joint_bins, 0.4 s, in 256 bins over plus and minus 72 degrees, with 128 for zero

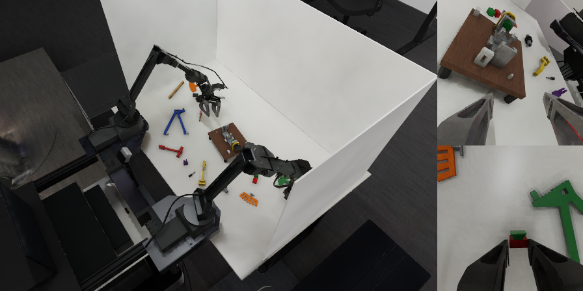R joints -25 30 9 14 61 -137, 379 -414 63, -8 28 -96, 96 27 -1, 19. L joints 1 45 6 -62 89 108, 371 121 95, -34 -89 -32, -82 11 56, 55. Camera -222 -696 1231, 36 46 -81, 79 -61 0

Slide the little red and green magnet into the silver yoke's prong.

142 123 132 130 128 146 0 128 128 128 128 128 128 210
